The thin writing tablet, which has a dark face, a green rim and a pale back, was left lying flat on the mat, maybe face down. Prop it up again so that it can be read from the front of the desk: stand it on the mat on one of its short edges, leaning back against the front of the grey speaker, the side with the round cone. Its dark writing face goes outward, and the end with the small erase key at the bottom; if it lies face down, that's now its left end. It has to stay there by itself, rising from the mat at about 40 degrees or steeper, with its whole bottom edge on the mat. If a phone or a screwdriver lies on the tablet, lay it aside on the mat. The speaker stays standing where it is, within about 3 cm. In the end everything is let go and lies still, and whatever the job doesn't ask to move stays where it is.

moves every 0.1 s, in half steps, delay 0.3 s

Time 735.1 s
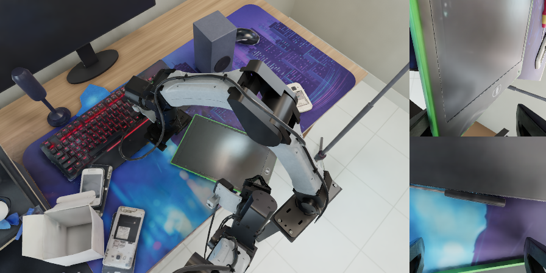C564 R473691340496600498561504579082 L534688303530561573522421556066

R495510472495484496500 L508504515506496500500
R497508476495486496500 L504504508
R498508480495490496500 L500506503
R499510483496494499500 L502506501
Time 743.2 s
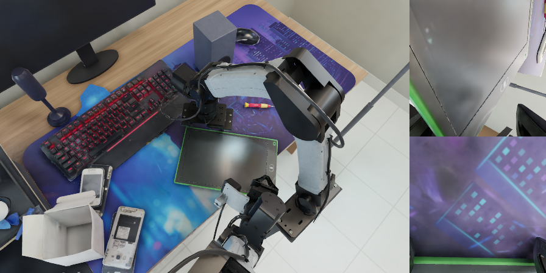C564 R500693351501600509599500489098 L539690304531559574524419554066

R465498458499470502500 L521480515505502497500
R465498458496472502500 L523480516505502497500
R473498464496476502500 L520480517
R475498468496478502500 L518480515
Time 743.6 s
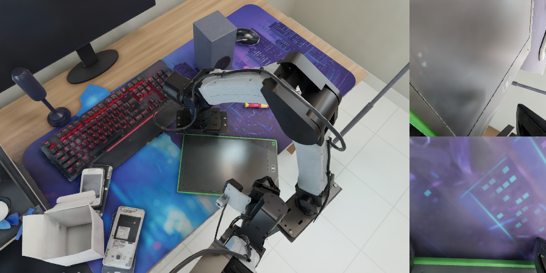C564 R496693347500599510600500500098 L541691303532559574524420554066

R476498469496480502500 L518480515
R476498467496480502500 L518482515504502498500
R476498467496480502500 L516480519
R477498468496482502500 L517482517
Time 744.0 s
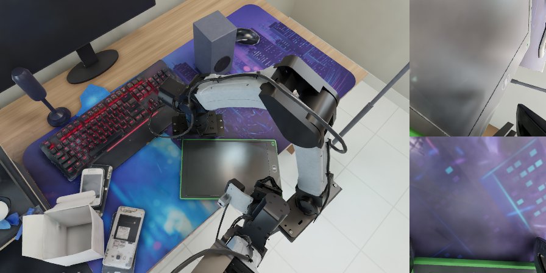C564 R494693344500599511600499508098 L542690303533559573525419554066

R479498469496482502500 L517480517
R480498470496484502500 L517480517
R482498475496486502500 L514480517
R485498480496488502500 L514480517
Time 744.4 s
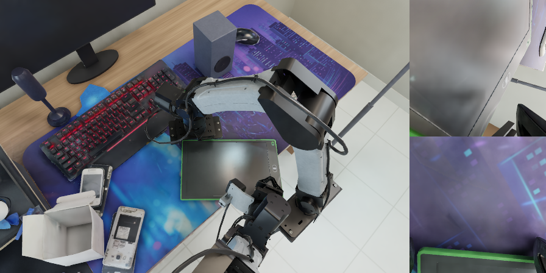C564 R492693341499599511599499514098 L542690303533559573525420554066

R485498480495490503500 L514480517
R485498480495490503500 L514480517
R485498480495490503500 L513480516505500497500
R485498480495492503500 L513480516507502495500
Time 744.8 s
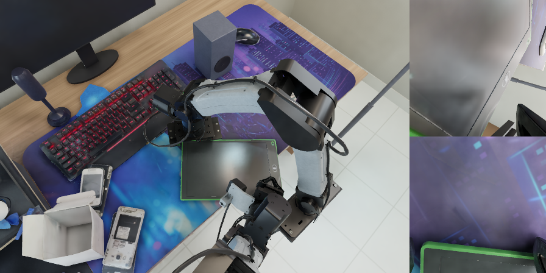C564 R491693340499599511599499516098 L543690303533560573526420554066

R489498483495492503500 L514480514505500494500
R490498487496496502500 L514482514505500494500
R492498491 L514482514505500494500
R494498492 L512482513505500494500
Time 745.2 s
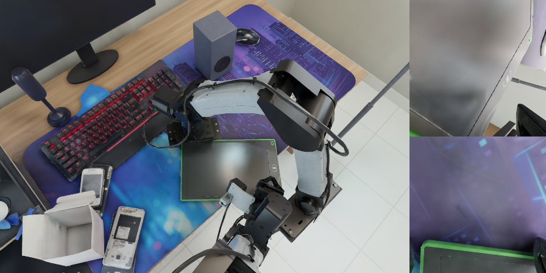C564 R491693339499599511598499519098 L543691303533560573526420554066

R493498496 L511482515505500494500
R494498498 L512482513504500495500
R494498498 L512482513505500494500
R496498499 L514480514505500494500
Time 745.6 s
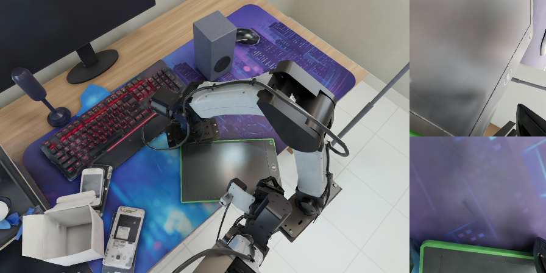C564 R490693338499599510598499521098 L543691303533560573526420554066

L512482513505500494500
L512482513505500494500
L512482513505500494500
L512482513505500494500
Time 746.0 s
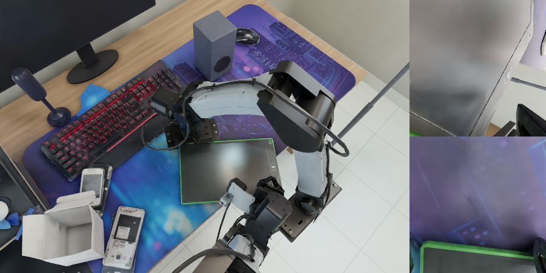C564 R489692338498600509598500521098 L543691303533560573527420554066

L512482513505500494500
L512482513505500494500
L512482513505500494500
L512482513505500494500
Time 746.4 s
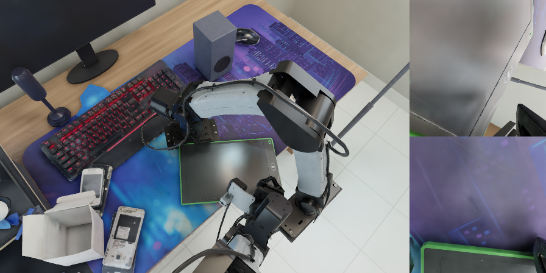C564 R489692338497600509598501520098 L543691303533560573527420554066

L512482513505500494500
L512482513505500494500
R499496510 L499494502503500497530
R497494516 L485506490500500500530
R499470520 L478512486502498501515
R502448520 L472514484502494501500
R511430525506498502500 L466516484503490503500
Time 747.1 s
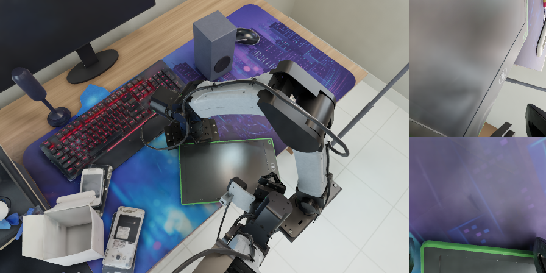C564 R489692338498600508598501520098 L543689304533559574526419553088

R514414533508498506500 L463516485505486504500
R520400538511496509500 L459518487505482504500
R510422535512496510500 L463522485502486504500
R519428534514494509500 L462524486502484504500
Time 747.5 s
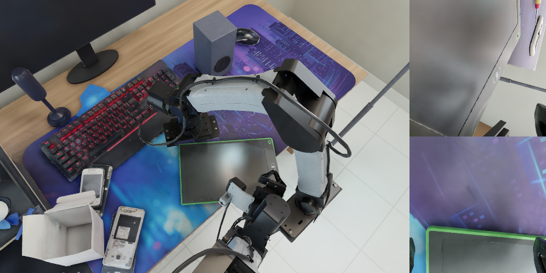C564 R490686337501600506598498520098 L542688304534555577523416549096

R534430534512494505500 L461520488503482503500
R545416540515494504500 L459520487505480504500
R530428539515494507500 L462520486500484506500
R533430538518492507500 L460520485500484506500
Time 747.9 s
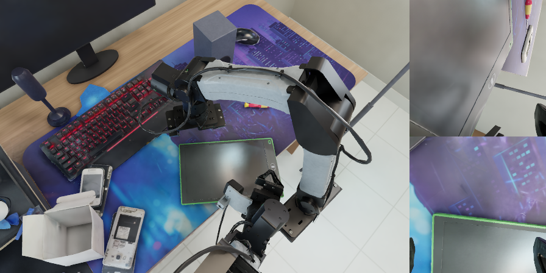C564 R493675340498600508598500520098 L541687305530550581519413546096

R546434539516492503500 L461516488505482504500
R560426543519492503500 L459518487506482502500
R543438539517494504500 L460522485500484506500
R546438539520492504500 L460520485500484506500
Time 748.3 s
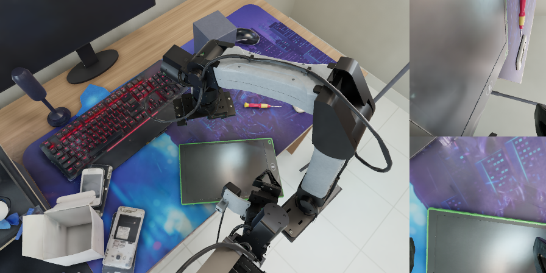C564 R499665343496599510598502521098 L539687305526546585516411543096

R554440538519492503500 L462514486505482504500
R569434542520492501500 L462516486506480502500
R553444537518492500500 L463520485500484506500
R553446537518490500500 L460518485502484504500
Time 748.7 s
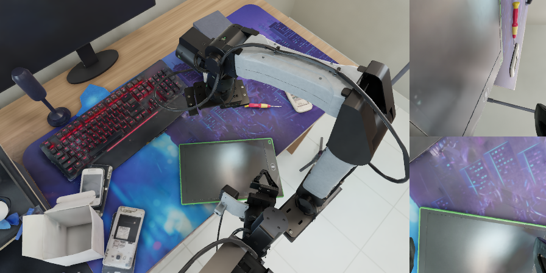C564 R506656346494599514597503522098 L537687305521542588512409540096

R561448536518490500500 L461512488505482504500
R576440540520490501500 L460514485505480504500
R555448531517490501500 L463516485502484504500
R554450529517488501500 L462514486502484504500
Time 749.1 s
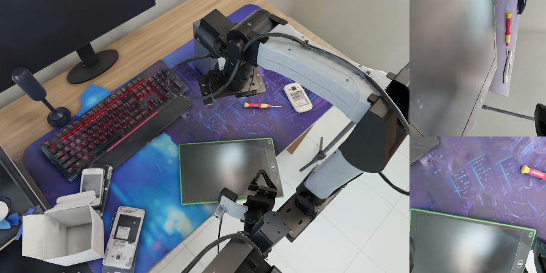C564 R514649350492598519597503524098 L535686305516537591509407536096

R561454530516488500500 L462512486505482504500
R575448535518490500500 L462512486505480504500
R555454525517490501500 L463516485502484504500
R553454524517488501500 L462512486503484503500
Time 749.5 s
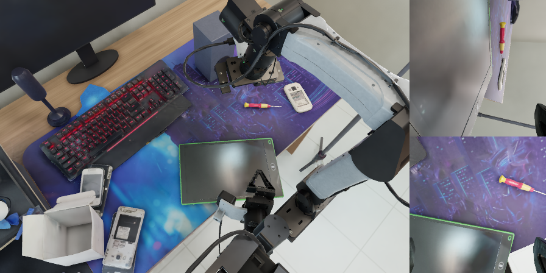C564 R523642354491597524597503525098 L534686305511533594506406532096

R562456526516486500500 L463510488505482504500
R575450532517488501500 L463512485505480504500
R554458522516488500500 L466512484502484504500
R551458520516486500500 L466508487503484503500
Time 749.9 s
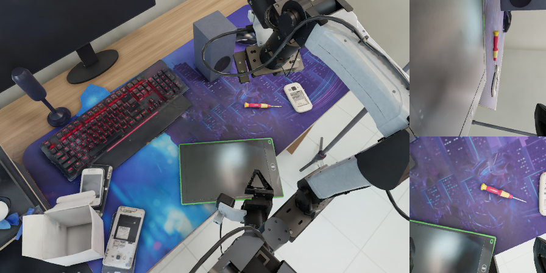C564 R533636358489595530596503527098 L532685306506528596503404528096

R559458520516484500500 L466504490506484502500
R567456525517486501500 L468506489506484502500
R554460519516486500500 L471510488503484505500
R541466513513484500500 L475508489500488506500
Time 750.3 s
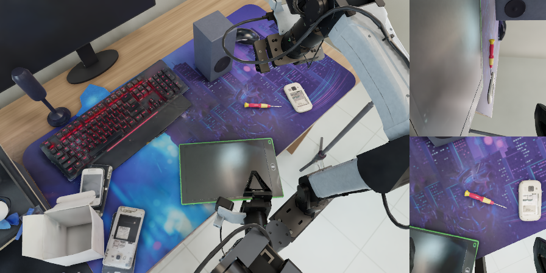C564 R543631362488593535596502528098 L530685305500525597501403525096

R537470512513486500500 L478506492499492504500
R535474514513488500500 L481504495499494502500
R529478512511490499500 L482504493
R525480511510490498500 L482504493
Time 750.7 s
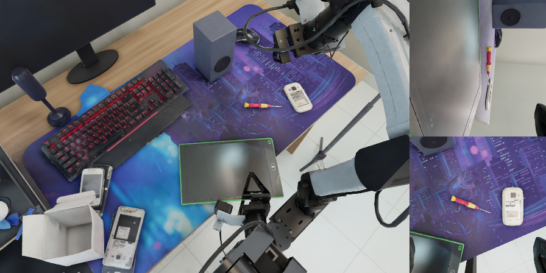C564 R552626365486591539595502530098 L529685305496522597500403522096

R522482508508492499500 L484504494
R522484508507492498500 L487504494
R521486510507494498500 L488504495
R522488511507494498500 L493502496
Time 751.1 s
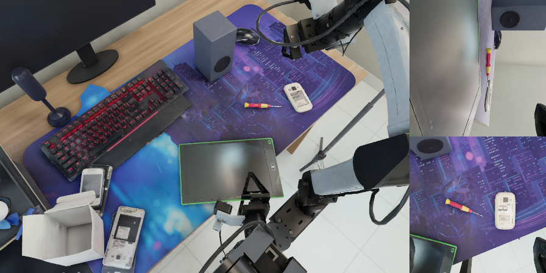C564 R556624367484589542595502533098 L528685305495522597500402522096

R519492511506494500500 L496500499
R515494510504496498500
R509496508
R508500506
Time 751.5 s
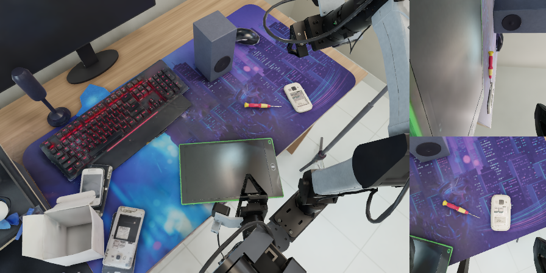C564 R558622367483588544594502534098 L527686304494523597501403523096

R508500506
R508502506
R508500506
R508500506
R505500507
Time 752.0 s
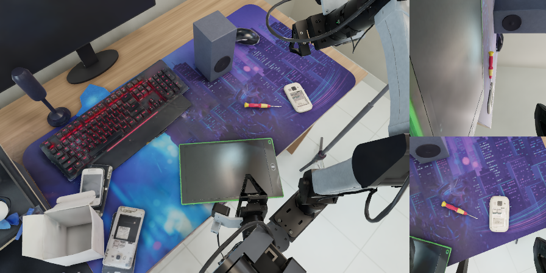C564 R559621368483588544594501534098 L527686304493523597501403523096

R502500504
hold
hold
L502498501500500500481
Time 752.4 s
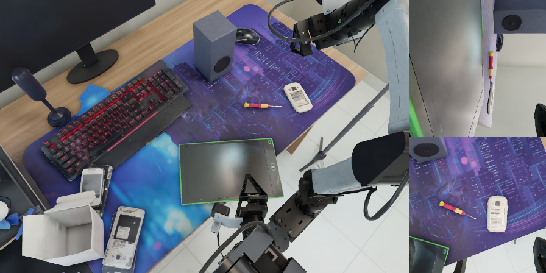C564 R560621368483588544594501535098 L527686304493523597501403523096

L502498501500500500481
L502498501500500500490
hold
hold
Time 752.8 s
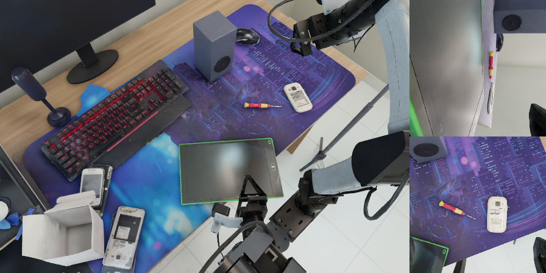C564 R560621368483588544594500535098 L527686304493523597501403523082

hold
L502498501501500498482
L502498501501500498482
L502498501500500500491
hold
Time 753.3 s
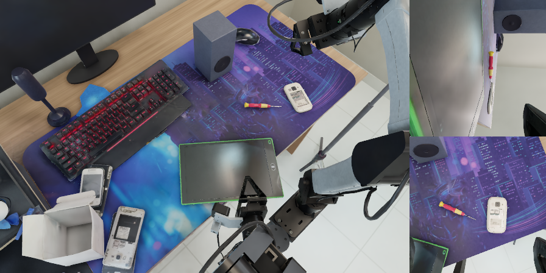C564 R560621368483588544594500535098 L527686304493523597501403523073

hold
L502496501
L502496501501500498481
L502496501501500498481
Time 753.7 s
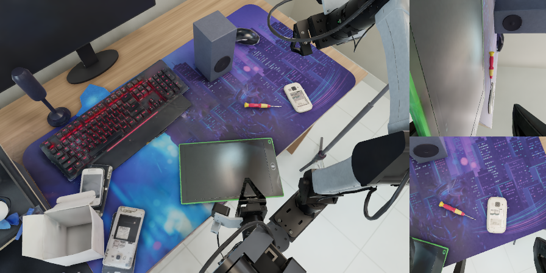C564 R560621368483588544594500535098 L527686304493523597501403523060

L502496501501500498491
hold
hold
hold
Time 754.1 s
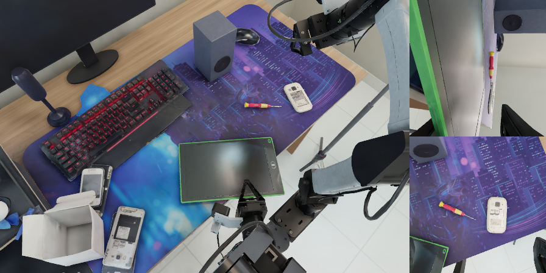C564 R560621368483588544594500535098 L527686304493523597501403523042

L502498501500500500481
L500498500500500500481
L500498500500500500491
hold
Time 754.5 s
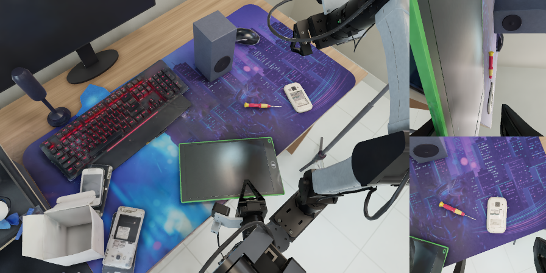C564 R560621368483588544594500535098 L527686304493523597501403523037

hold
hold
L500502500500500500477
L500502500500500500477
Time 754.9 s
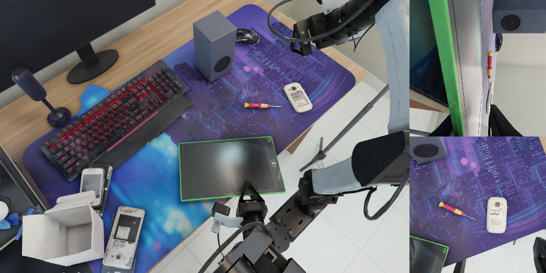C564 R560621368483588544594500535098 L527685304494523597500403523023

L500502500502500501494
L500512497498502506495
L500512497498502506495
L498512499498502506495
